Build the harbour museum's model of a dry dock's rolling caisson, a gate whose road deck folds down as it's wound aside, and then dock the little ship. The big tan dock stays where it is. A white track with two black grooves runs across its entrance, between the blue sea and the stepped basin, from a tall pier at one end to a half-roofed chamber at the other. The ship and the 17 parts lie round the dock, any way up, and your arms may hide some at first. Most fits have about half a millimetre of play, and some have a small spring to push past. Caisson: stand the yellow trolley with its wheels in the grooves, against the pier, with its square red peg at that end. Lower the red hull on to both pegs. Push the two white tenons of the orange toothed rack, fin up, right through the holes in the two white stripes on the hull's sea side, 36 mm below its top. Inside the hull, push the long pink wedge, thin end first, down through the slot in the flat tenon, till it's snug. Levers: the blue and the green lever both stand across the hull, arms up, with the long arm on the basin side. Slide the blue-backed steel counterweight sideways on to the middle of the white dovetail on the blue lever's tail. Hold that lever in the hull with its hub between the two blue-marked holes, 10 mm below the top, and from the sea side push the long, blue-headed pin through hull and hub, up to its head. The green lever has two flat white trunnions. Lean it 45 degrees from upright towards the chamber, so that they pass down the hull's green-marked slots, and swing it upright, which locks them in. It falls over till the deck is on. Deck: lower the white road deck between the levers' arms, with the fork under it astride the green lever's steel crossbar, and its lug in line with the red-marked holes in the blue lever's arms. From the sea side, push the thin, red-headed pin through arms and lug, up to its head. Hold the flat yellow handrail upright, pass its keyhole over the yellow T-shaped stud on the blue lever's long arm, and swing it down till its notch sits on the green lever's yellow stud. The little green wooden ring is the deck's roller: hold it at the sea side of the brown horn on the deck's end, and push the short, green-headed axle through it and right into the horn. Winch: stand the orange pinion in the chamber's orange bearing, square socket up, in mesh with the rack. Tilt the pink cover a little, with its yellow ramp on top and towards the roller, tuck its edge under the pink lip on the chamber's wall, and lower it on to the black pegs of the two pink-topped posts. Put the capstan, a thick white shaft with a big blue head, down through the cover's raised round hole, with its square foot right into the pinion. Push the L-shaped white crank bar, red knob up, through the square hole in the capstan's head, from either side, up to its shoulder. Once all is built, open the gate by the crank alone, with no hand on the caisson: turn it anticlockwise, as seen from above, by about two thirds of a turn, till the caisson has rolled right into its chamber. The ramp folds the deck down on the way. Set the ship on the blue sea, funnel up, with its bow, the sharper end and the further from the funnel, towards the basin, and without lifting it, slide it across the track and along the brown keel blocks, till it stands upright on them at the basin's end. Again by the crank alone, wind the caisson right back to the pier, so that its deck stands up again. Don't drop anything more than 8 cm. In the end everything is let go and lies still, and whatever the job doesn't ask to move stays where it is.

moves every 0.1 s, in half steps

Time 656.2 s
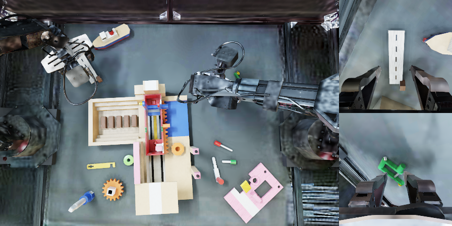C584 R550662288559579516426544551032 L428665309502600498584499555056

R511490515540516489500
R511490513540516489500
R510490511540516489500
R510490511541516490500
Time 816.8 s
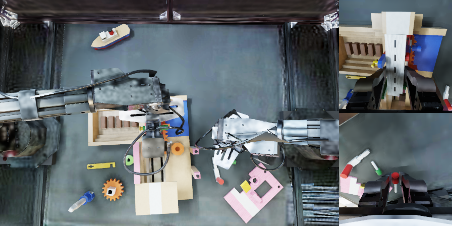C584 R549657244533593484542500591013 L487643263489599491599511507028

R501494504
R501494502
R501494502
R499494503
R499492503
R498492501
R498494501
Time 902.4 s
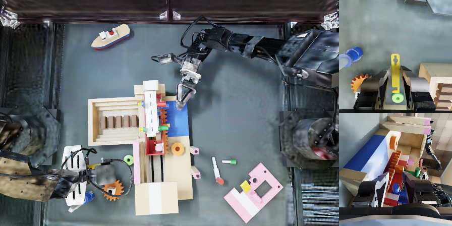C584 R508654272461524411501404473026 L436662225498600501491499600015

L513478496
L513486496
L513490494
L511490496
L513490494
L513490494
L513490494
L513490494
L511492496
L511492496
L511492496
L511492496
L511492496
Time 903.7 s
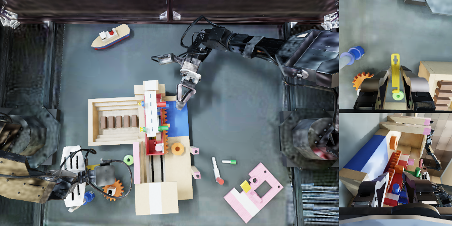C584 R508654272461524411501404473026 L436660224499600501492499600015

L509492497
L506496498
L504498499
hold
L504498499
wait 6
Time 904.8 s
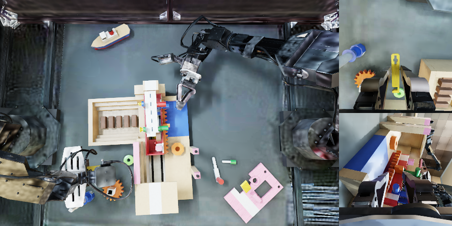C584 R508654272461524411501404473026 L438659224500600500492500600015

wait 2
L502476499
L505454496
L504420499
L500396500
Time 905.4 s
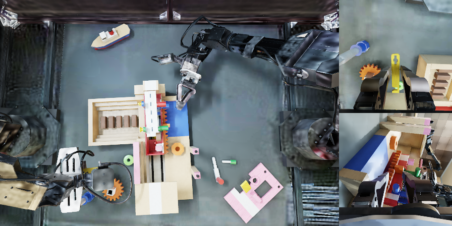C584 R508654272461524411501404473026 L438652224500600500492500600015

L528408495496500489490
L560428490492498475490
L579456490490498470490
L583470491489498468490
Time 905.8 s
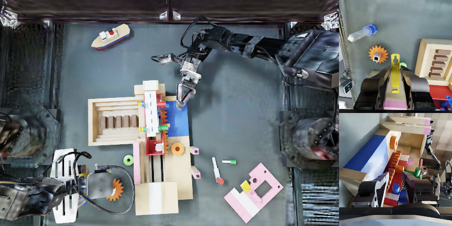C584 R508654272461524411501404473026 L448638222513599495491506599015

L575480492490500472490
L574480494492500471490
L580476494492498469490
L575478496493498473490
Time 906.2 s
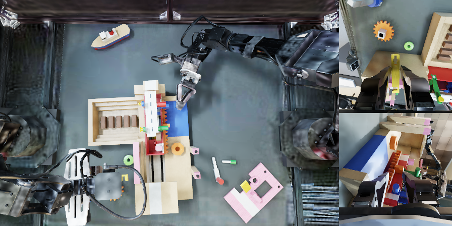C584 R508654272461524411501404473026 L461634221531594490491514599015

L575472498494500470490
L578468499494500468490
L571470499494500470490
L581460502495498466490
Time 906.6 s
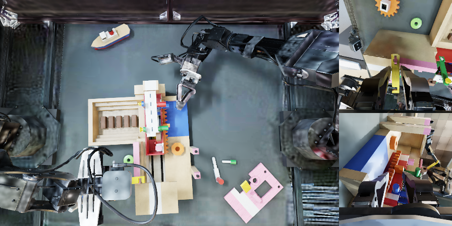C584 R508654272461524411501404473026 L473629221547587486493519598015

L592448503493498460490
L600438509494498456490
L599432513495498453490
L594426517497498454490
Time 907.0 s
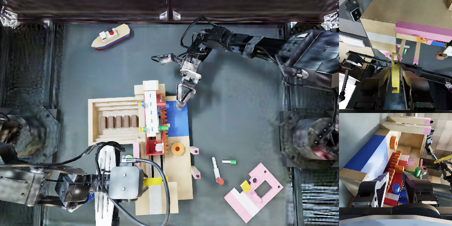C584 R508654272461524411501404473026 L488620222566574484496524597015

L590420518497498453490
L570468514497500461490
L553518512499500471490
L541510497496502470490
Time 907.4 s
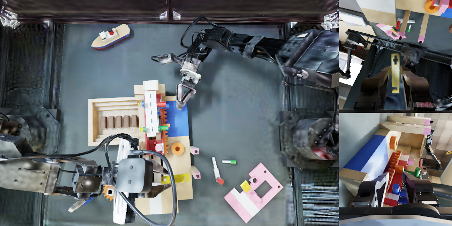C584 R508654272461524411501404473026 L501612225582555484501527596015

L537476485492504465490
L533442478490508459490
L531430479490508457490
L521436499492504458490
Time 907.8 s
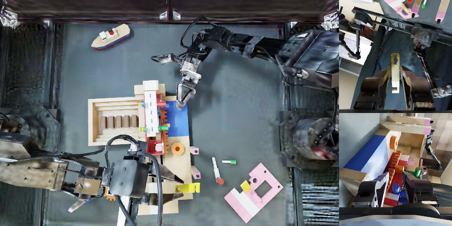C584 R508654272461524411501404473026 L508602222593530478512531594015

L515446518495500461490
L501478548501494472490
L491504568507490483490
L482518580511488488490
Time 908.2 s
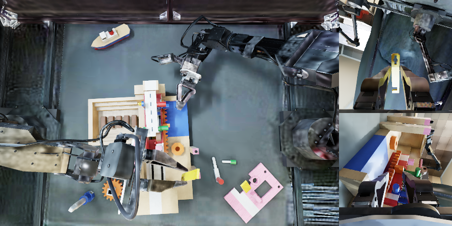C584 R508654272461524411501404473026 L509600231597516482513528595015

L486512551508494491490
L479514549510494492490
L472518556510494492490
L469522570511492490490
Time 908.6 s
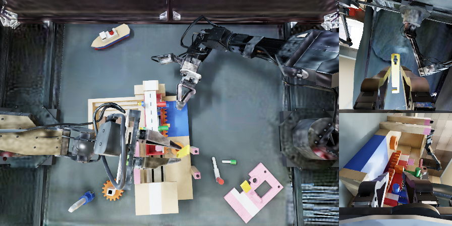C584 R508654272461524411501404473026 L506602240598513487510522597015

L477516550508494493490
L470516544508494493490
L463522546511494494490
L455526561512492492490
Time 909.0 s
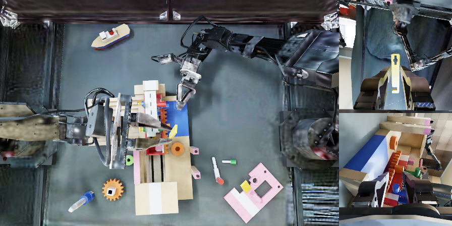C584 R508654272461524411501404473026 L502606249599509492506516598015

L468518544507494496490
L462518538507496496490
L452524539509496495490
L443530551511494494490
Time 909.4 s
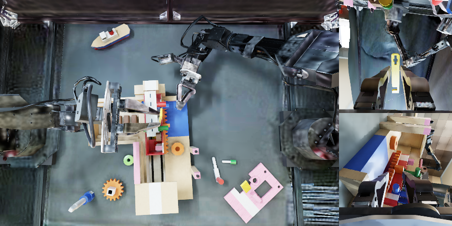C584 R508654272461524411501404473026 L494610260600506497502510599015

L459520535507494496490
L454520526507496496490
L443526525509496495490
L438528536509494495490
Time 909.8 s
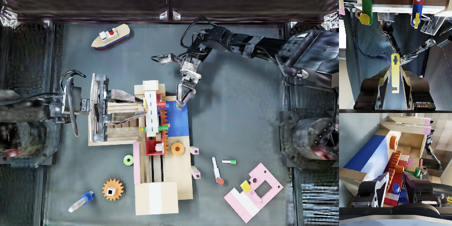C584 R508654272461524411501404473026 L488613265600503500499506600015

L434532530506494494490
L436532522504496494490
L445528512
L463534504
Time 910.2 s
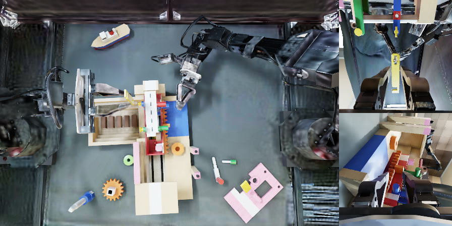C584 R508654272461524411501404473026 L477617271600499504496502600015

L480538496
L488542496500500500490
L490534495
L491530497
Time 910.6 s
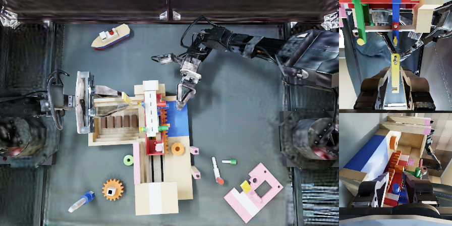C584 R508654272461524411501404473026 L475622271600498504496500600015

L492528496
L493528498
L492528496
L491524497
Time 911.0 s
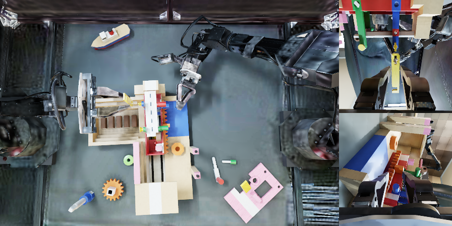C584 R508654272461524411501404473026 L475625271600498504496501600015

L491522499
L491522499
L491520497
L492516496
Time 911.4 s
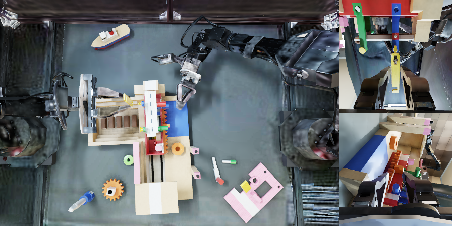C584 R508654272461524411501404473026 L475627271600498504496501600015

L493512498
L493512498
L493510498
L493510498
L492510496
L492510496
L492510496
L492510496
L492510496
L492510496
L492510496
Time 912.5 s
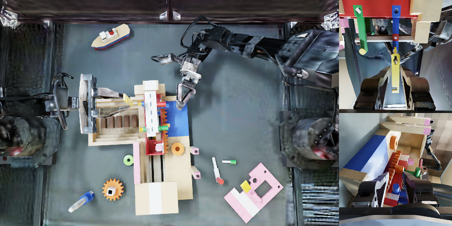C584 R508654272461524411501404473026 L475627271600498504496501600015

L494508496
L495508497
L496508499
L495506497
L495506497
L495506497
L495508497
L495506497
L495506497
L495508497
L495508497
L502508499
L506510500
L513510502
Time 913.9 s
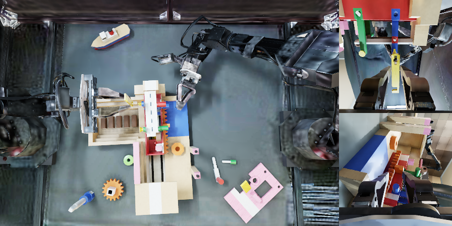C584 R508654272461524411501404473026 L475629272600499505495501600015

L513504500
L512502498
L513504496
L513504496
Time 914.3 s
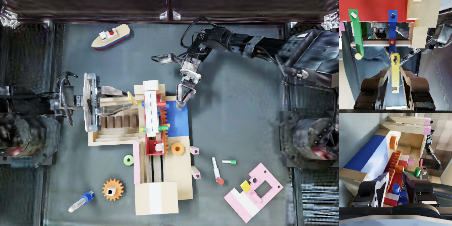C584 R508654272461524411501404473026 L477629273600499505495502600015

L511502494
L509500495
L506500494
L504500492
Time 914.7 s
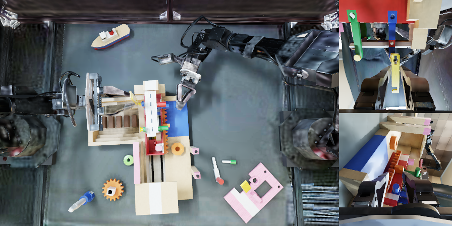C584 R508654272461524411501404473026 L478630273600499505495502600015

L502500493
L502500493
L502500493
L502500493
L502500493
L502500493
L502500493
L502500493
L503500495
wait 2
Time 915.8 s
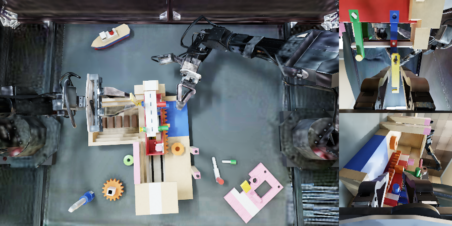C584 R508654272461524411501404473026 L478630272600499505495501600015

hold
L504500499
L506500500
L506498500
L507500502
L506500500
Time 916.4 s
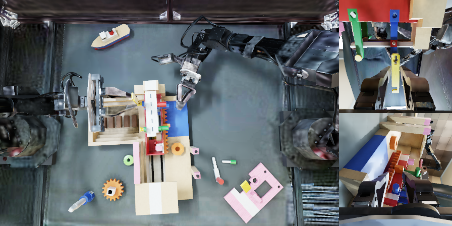C584 R508654272461524411501404473026 L479629272600499504496501600015

L506500500
L506502500
L507502502
L504500501
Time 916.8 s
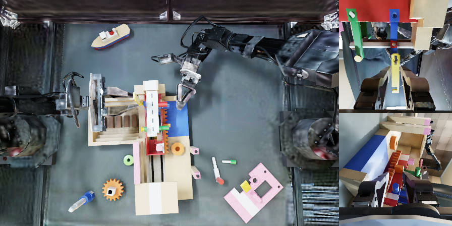C584 R508654272461524411501404473026 L480629272600499504496501600015

L501500497
hold
L501500496
hold
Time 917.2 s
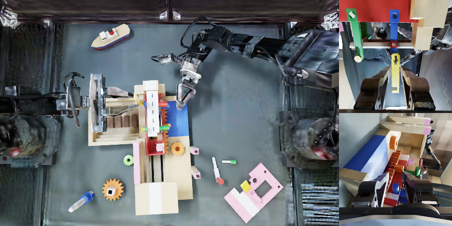C584 R508654272461524411501404473026 L481629272600499505495502600015

L501500496
L501502496
L501500496
L500500494
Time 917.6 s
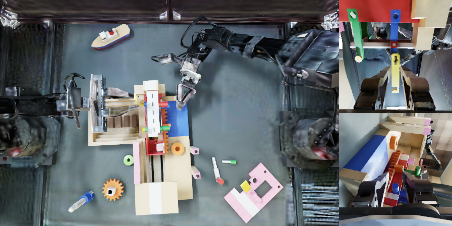C584 R508654272461524411501404473026 L481629272600499505495502600015

L498500494
L498502494
L498500494
L498502494
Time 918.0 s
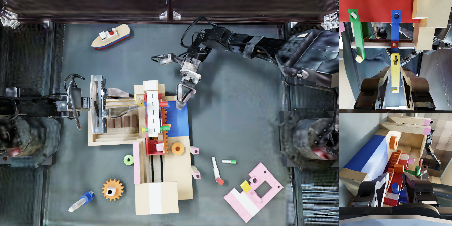C584 R508654272461524411501404473026 L481629271600499505495501600015

L498502494
L498502494
L497502492
L497502492
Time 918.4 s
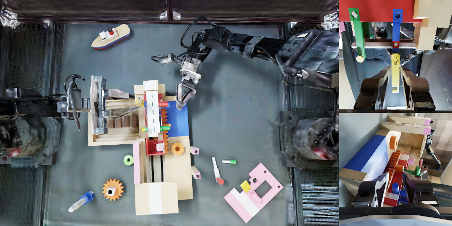C584 R508654272461524411501404473026 L481629271600498505495501600015

L498502494
L497504497
L497502499
L497504499
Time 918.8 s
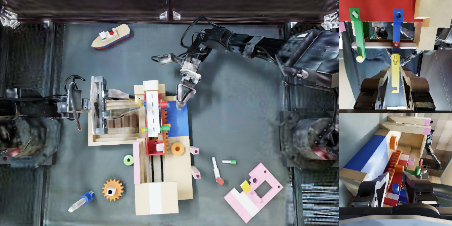C584 R508654272461524411501404473026 L481629270600499505495501600015

L498504501
L497504503
L497502505
L498502507
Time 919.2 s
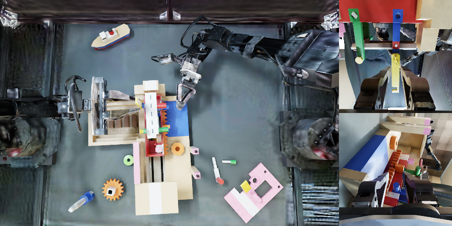C584 R508654272461524411501404473026 L481630270600499503497501600015

L499504511
L499500511
L499498511
L501496508
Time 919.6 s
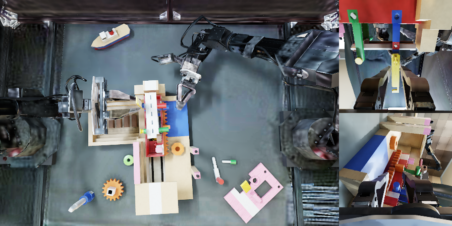C584 R508654272461524411501404473026 L482630270600499503497501600015

L501496508
L501496508
L501496508
L500496506
